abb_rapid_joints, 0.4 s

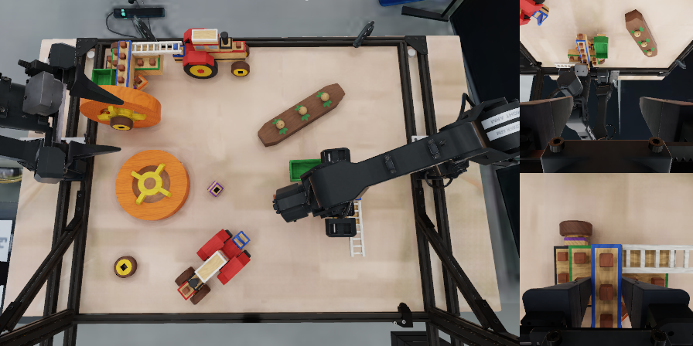R joints 17 107 77 -79 -2 15, -80 -213 92, 6 -32 -94, -100 -3 -5, 32. L joints -3 57 82 -65 -4 -3, -7 201 362, 2 -77 -64, 100 2 1, 71. Camera -172 -22 805, 20 0 -98, -1 -100 0
T_ROB_R: MoveAbsJ [17.4,106.6,76.7,-78.7,-2.1,15.5], vmax, fine, tool0;
T_ROB_R: g_MoveTo 31.5;
T_ROB_L: MoveAbsJ [-3.5,57.3,82.5,-65.2,-3.9,-2.7], vmax, fine, tool0;
T_ROB_L: g_MoveTo 70.7;

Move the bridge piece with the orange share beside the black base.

T_ROB_R: MoveAbsJ [21.2,107.1,76.3,-78.1,1.3,20.7], vmax, fine, tool0;
T_ROB_R: g_MoveTo 0.0;
T_ROB_L: g_MoveTo 72.3;
